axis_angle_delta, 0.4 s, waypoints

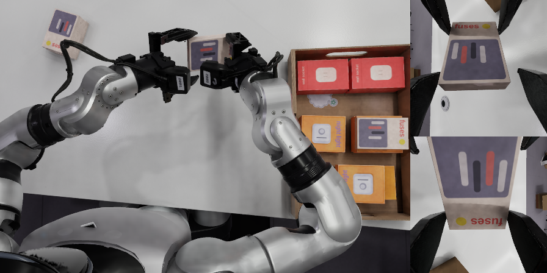R 339 -158 121, 61 37 -70, 78 -9 63, 57. L 331 -96 132, 43 -65 -63, -78 9 -63, 77. Camera 147 -198 740, 7 13 -99, 1 -99 -13

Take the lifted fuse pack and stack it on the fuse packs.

right position: 0.1 0.1 0.2; rotation: 0.19 -0.96 0.21 0.6; gripper: 3.9
left position: 0.5 -0.1 0.6; rotation: -0.36 -0.87 0.35 1.1; gripper: 7.7
